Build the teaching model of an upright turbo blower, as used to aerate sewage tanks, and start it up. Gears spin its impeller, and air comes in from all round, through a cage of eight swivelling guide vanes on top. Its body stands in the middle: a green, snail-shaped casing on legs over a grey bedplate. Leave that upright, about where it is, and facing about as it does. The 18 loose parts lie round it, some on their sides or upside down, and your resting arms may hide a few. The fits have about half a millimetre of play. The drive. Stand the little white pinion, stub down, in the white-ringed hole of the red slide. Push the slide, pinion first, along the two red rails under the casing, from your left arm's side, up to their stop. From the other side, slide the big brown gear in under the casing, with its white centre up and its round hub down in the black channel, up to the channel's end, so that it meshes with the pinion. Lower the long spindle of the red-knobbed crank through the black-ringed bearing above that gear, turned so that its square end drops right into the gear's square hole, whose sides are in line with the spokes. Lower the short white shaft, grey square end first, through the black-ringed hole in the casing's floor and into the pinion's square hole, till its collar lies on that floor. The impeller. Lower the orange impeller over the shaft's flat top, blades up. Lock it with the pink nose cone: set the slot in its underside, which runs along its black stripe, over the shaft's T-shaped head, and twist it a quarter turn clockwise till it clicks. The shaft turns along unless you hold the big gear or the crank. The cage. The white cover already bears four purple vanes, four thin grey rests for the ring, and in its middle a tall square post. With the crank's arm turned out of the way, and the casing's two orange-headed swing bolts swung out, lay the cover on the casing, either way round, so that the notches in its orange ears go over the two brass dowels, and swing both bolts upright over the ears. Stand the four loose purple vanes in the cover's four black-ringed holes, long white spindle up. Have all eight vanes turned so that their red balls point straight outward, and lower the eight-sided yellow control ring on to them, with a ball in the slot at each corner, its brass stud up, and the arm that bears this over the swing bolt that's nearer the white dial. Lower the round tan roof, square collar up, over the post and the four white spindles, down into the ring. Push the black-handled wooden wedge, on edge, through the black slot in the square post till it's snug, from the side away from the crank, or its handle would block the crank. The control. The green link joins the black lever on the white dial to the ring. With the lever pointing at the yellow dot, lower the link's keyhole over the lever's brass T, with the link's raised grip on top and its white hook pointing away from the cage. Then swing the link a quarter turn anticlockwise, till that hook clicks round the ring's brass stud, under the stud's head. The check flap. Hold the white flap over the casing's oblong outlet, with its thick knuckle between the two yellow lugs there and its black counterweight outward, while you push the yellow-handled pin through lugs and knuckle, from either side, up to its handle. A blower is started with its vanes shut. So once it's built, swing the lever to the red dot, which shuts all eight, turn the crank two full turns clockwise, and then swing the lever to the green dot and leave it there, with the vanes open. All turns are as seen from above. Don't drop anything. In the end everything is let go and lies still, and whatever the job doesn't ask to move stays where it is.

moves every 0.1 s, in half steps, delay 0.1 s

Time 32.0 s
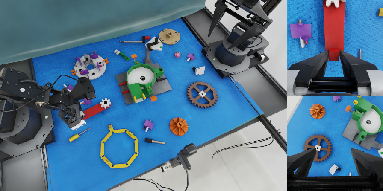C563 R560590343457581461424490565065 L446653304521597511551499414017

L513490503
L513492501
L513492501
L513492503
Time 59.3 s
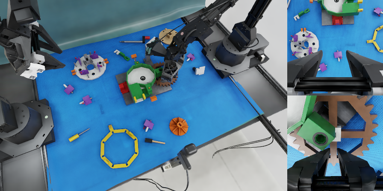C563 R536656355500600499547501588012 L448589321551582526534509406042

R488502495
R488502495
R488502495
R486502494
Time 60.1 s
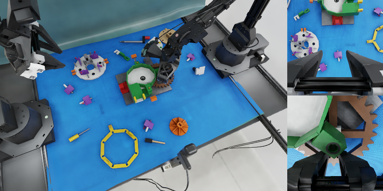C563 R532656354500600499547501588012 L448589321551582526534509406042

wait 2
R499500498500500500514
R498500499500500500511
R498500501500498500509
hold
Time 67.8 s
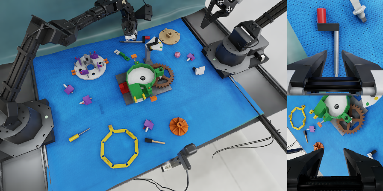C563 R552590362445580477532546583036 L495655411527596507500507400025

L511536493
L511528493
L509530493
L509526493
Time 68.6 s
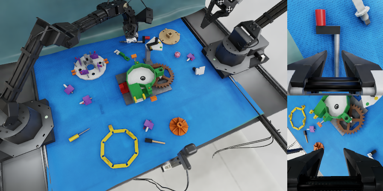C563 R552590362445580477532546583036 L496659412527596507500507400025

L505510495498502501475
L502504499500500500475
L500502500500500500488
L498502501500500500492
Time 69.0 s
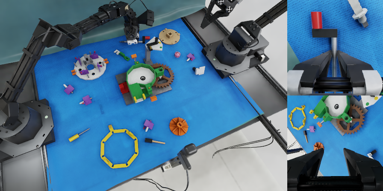C563 R552590362445580477532546583036 L497661411526596506499507400009

L498502501498500501492
L498502501498500501492
hold
hold
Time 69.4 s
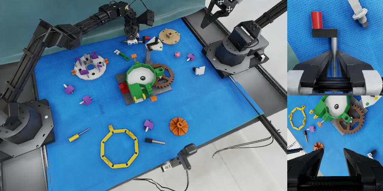C563 R552590362445580477533546583036 L497661411526596506499507400009

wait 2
L500488500
L500476500
L500464500
L501458502
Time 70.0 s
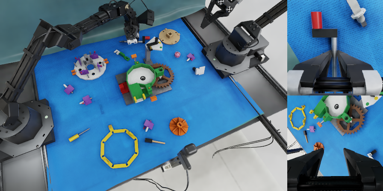C563 R552590362445580477533546583036 L497660410525597505499505400009

L502460506
L504464505
L504470507
L504472507
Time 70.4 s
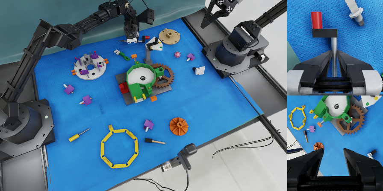C563 R552590362445580477533546583036 L497659410525597504499504400009

L502472508
L504470507505500496492
L502474506
L501480504
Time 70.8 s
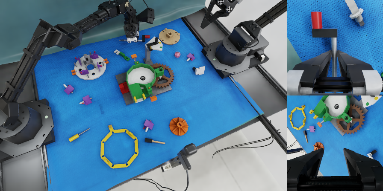C563 R552590362445580477533546583036 L497657410525597504499505400009

L501488502
hold
L498504499
hold
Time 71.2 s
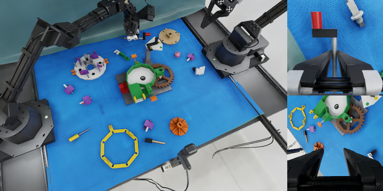C563 R552590362445580477533546583036 L497655411526596506499507400009

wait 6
R502488499504494501500 L496472493
R504472499509486504500 L496444485499502498492
R504466499512482505500 L496428486
R499468498514480506500 L500422479499504496492
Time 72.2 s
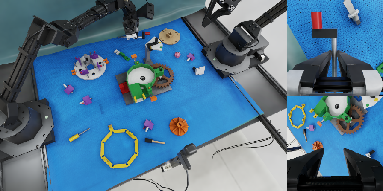C563 R552588362445581477529544585036 L496650409526596505499506400009

R497474497516478506500 L502426470496506495492
R494476493518476505500 L504422462494508493492
R497484497511484503500 L505446472496506495492
R496486495511484503500 L507452465493508491492
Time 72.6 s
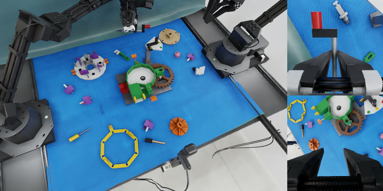C563 R551583361446581478516536592036 L496637405529596503497504400009

R495484495514480505500 L511452456491510490492
R492482494516478506500 L514438444491512488492
R495486495510484506500 L512456459493510491492
R495488495510484506500 L516460454492510488492
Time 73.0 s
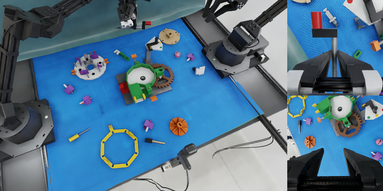C563 R550581361447582478506529596036 L496627399534594498492501400009

R492486494514480505500 L521462440489512484492
R492486492516478504500 L525452431487514483492
R495488495511484503500 L521466449492512488492
R495488495512484505500 L522472444490512486492
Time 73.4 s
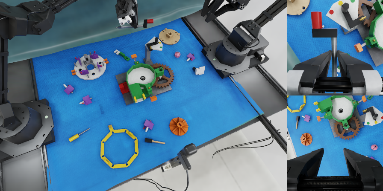C563 R549580359448583479494521598036 L498619391542590491487496401009

R492488494514480505500 L526470435486514481492
R491486490514476506500 L529462424485514477492
R494490493509484504500 L523474446489510484492
R494490493510484506500 L524476444489510482492
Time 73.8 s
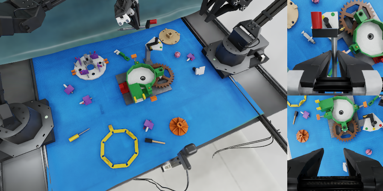C563 R547578358448583480483513598036 L500613381550585483480492402009

R492488492514480505500 L527476432486512479492
R491488490516476506500 L528470428485512475492
R489488491516474506500 L532470421482510474492
R489488491516474506500 L534472418480508472492
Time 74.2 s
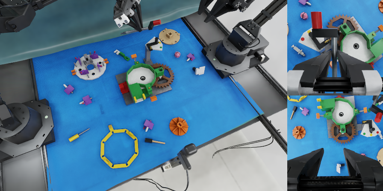C563 R545577356449584480470505595036 L503607371559577474473488404009

R489488491514478506500 L530476428482508474492
R489488489516476506496 L530476429482506472492
R486490487519472507500 L533474425479504468492
R489492489514476506500 L529480438482502474492
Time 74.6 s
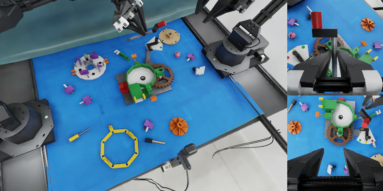C563 R543576354450584481456494590034 L507601359569563465467484407009

R488492487514474506500 L530484436478498473492
R483492484519470507500 L531482431475494470492
R480492481521466509495 L537486430472488466492
R480492479523464508495 L539492429472484466492
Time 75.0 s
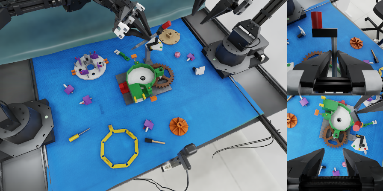C563 R540576352450585483442482579032 L511596349580546461466480408009

R480496479521466507500 L551514438472482474492
R480498481518470505500 L558530447476482482492
R484496486514478506500 L553538459480486489492
R481500484514474506500 L535532476486492495492
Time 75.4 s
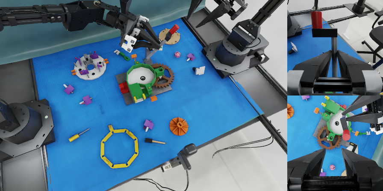C563 R536576348451586484428471563029 L518595339590527465472474407009

R478504479517468508500 L518528489490498501492
R484500486512478507500 L510528497495500504492
R486504487507486504500 L506530500495500504492
R489506489504490505500 L506530500495500504492
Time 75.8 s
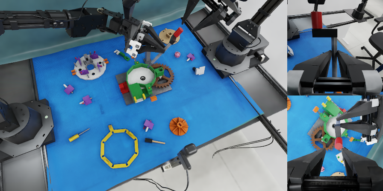C563 R533578345452586486420463548029 L521595336591524467474472408009

R487508491504490505500 L506528500
R490508494503490503500 L506524498
R493514496504492501500 L504516499
R495516495504494501500 L502508499
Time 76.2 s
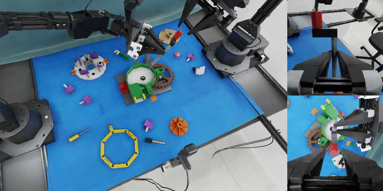C563 R530579343450586485418460542029 L521598337591525467474470408009

R495516495504494501500 L501504498
R495514497504494501500
R499512498
R502508499
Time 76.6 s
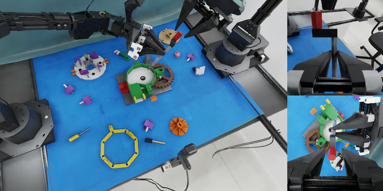C563 R529581342450586486417459538029 L522599337591525467474470408009

R504504501
R504502501
R506502500
R506502500
R504500501
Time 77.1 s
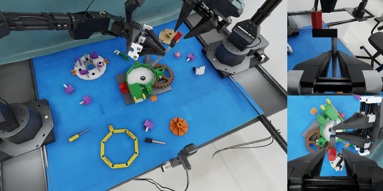C563 R529582342451586486417459538029 L522599337591525466474470408009

R502498501
R502498501
R502496501
hold
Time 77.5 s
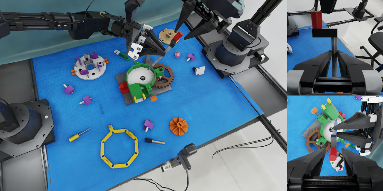C563 R529582342451586486417459537029 L522599337591525466474470408009

hold
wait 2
R495514497501500504500
R488526495500502506500
R488520495500502506500
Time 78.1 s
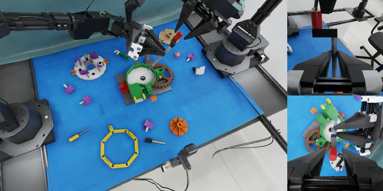C563 R529583342450585486417457537029 L522599337591525466474470408009

R486520495
R486522495
R484524496501504502500
R487520497
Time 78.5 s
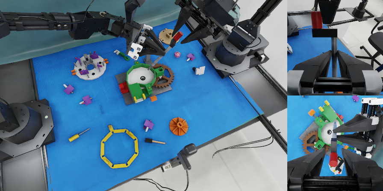C563 R527586341447584486419455537029 L522599337591525466474470408009

R489518497
R489520497
R487522497
R487518499
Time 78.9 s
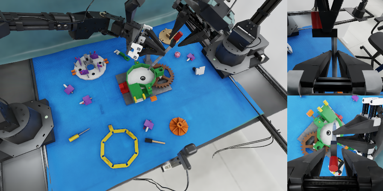C563 R526588341446583486419454538029 L522599337591525466474470408009

R489516499
R490514501
R492512502
R493508504
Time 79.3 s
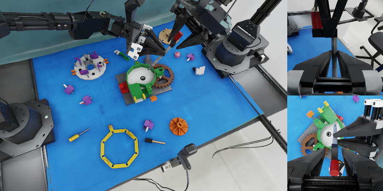C563 R525590340447583486419454537029 L522599337591525466474470408009

R495506504
R495506504
R495506504
R495506504
R495504504499502498471
R497504503499502498471
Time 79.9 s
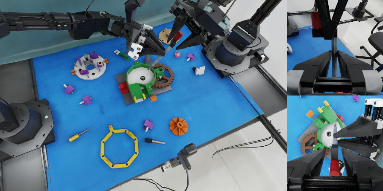C563 R524591340447584486419455538022 L522599337591525466474470408009

R498500501500502500484
R500500500500500500489
R498500501500500500489
R500500500500500500489
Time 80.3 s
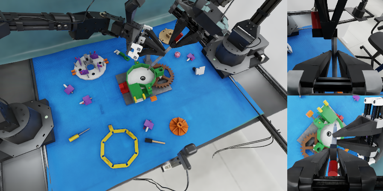C563 R524591340447584487419455538011 L522599337591525466474470408009

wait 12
L501498502500500500514
L500500500500500500513
L500500500500500500510
hold
hold
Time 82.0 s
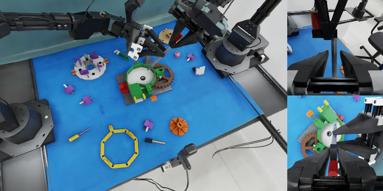C563 R524591340447584487419455538011 L522599337591525466474470408020

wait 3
L479496506
L460490513
L442486522
L435480528
L430470509507502504500
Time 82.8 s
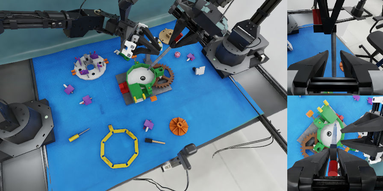C563 R524591340447584487419455538011 L516598338591525466473470408020

L428462489515508510500
L442466479513510511500
L442476470519510516500
L435484466522510521500
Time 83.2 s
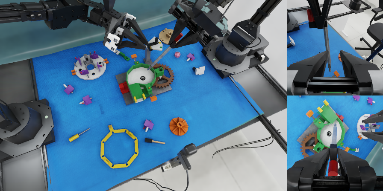C563 R524591340447584487419455538011 L505592337588532464470476408020

L445488472519508518500
L441494475522506521500
L431500475526504526500
L446500484520502519500
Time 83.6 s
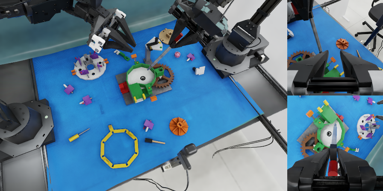C563 R524591340447584487419455538011 L495589331581546464467486407020

R495500512505504488490 L442502487522502519505
R492500525508508477490 L432508486525500524505
R487510535509510466490 L418506489531496529507
R486520539510512462490 L415506492533494530500
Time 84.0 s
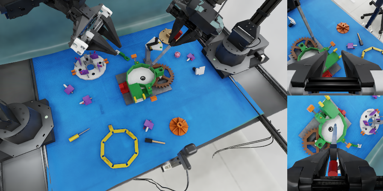C563 R524592343454588491417461539011 L484588328574561472466497406025

R490530538507510459490 L413508499535492530506
R492534538507510459490 L414510503535490528500
R496538536503508458490 L415510507534490526507
R497538534502506456490 L416512511534488526505
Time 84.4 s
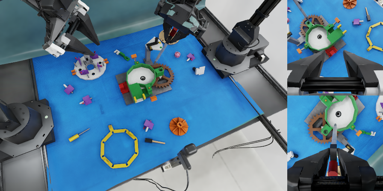C563 R522598351477597499412480544011 L469587328564576491470514406032

R497524519500504471490 L444512509522490519500
R498528517499504475490 L445512513521488517505
R503540518497502474490 L436510516526484518500
R500532515497502480490 L452510513518488514500
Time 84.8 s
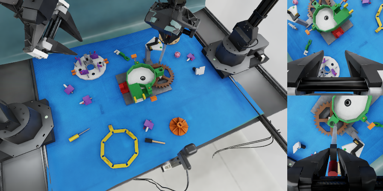C563 R522604355496600500412496547011 L457587329556582509474527407038

R498526507497500488490 L454512515518488514500
R498522499 L453514519518486514500
R499524496 L453510517520486513500
R501522498 L471510514513490509500
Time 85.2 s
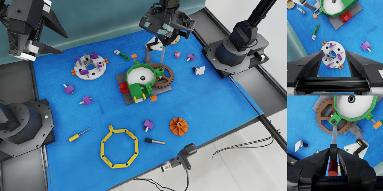C563 R522608357501600499412502548011 L447586331549584524479538410040

R504520499 L478516512510492508500
R504518499 L479522514508492506500
R504516499 L481522514508492506500
R504516499 L483520515508492506500
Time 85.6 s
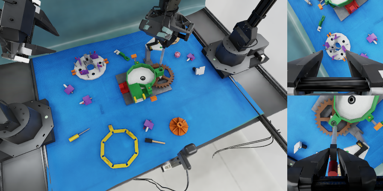C563 R521610357501600499412502548011 L442586332546583533481545413040

R504516499 L485520514505492505500
R504514499 L487518512505494505500
R504514499 L489520511505494505500
R506514500 L489518511505492505500
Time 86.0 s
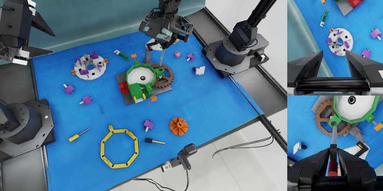C563 R521612357501600499412502548011 L439588333544581538482549415040

R504512501 L492518510501494504500
R504510499 L500516508
R504508499 L503514510
R504508499 L505512509
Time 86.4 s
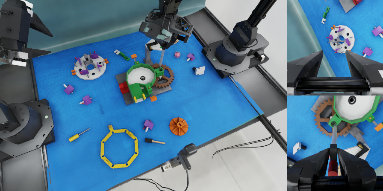C563 R522612357501600499412502547011 L437588333543581540484551416040

R504508499 L505514509
R504506499 L505514509
R502504499 L502512508
L502508506
